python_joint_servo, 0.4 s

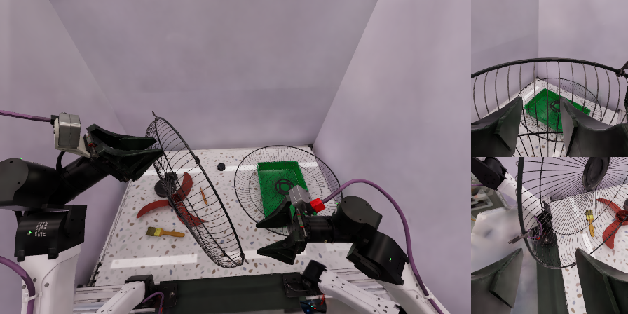R joints 43 39 68 -33 -42 9, 65 -84 423, 9 99 -6, 97 -10 -20, 64. L joints 1 61 95 -11 54 -22, 227 161 584, 56 -80 22, -83 -56 6, 45. Camera -75 -11 879, 66 -4 -75, -6 -100 0
right.servo_j([0.749, 0.687, 1.193, -0.576, -0.724, 0.149])
right.gripper.move(0.064)
left.servo_j([0.016, 1.065, 1.661, -0.199, 0.936, -0.388])
left.gripper.move(0.045)

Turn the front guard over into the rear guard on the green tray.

right.servo_j([0.763, 0.687, 1.194, -0.568, -0.711, 0.158])
right.gripper.move(0.062)
left.servo_j([0.017, 1.091, 1.661, -0.104, 0.922, -0.390])
left.gripper.move(0.035)
